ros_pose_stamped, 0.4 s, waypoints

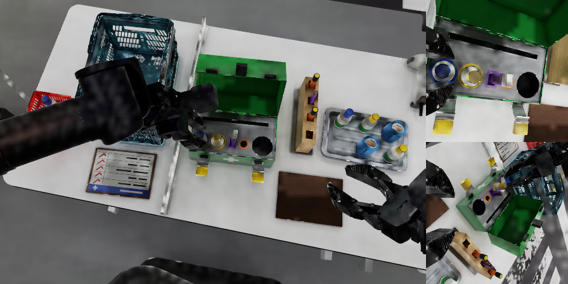R 345 -232 222, 51 60 -62, 76 -65 0, 44. L 446 81 95, 9 -41 -91, -98 -21 0, 33. Camera 149 3 913, 33 5 -94, 15 -99 0
right_pose: {position: {x: 0.3449, y: -0.2324, z: 0.2220}, orientation: {x: -0.815, y: -0.379, z: -0.398, w: 0.184}}
right_gripper: {position: 0.0439}
left_pose: {position: {x: 0.4459, y: 0.0812, z: 0.0951}, orientation: {x: 0.759, y: -0.614, z: 0.167, w: 0.136}}
left_gripper: {position: 0.0332}

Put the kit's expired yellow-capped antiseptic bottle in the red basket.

right_pose: {position: {x: 0.3450, y: -0.2326, z: 0.2218}, orientation: {x: -0.815, y: -0.379, z: -0.398, w: 0.183}}
right_gripper: {position: 0.0446}
left_pose: {position: {x: 0.4435, y: 0.0523, z: 0.1448}, orientation: {x: 0.760, y: -0.614, z: 0.166, w: 0.136}}
left_gripper: {position: 0.0340}
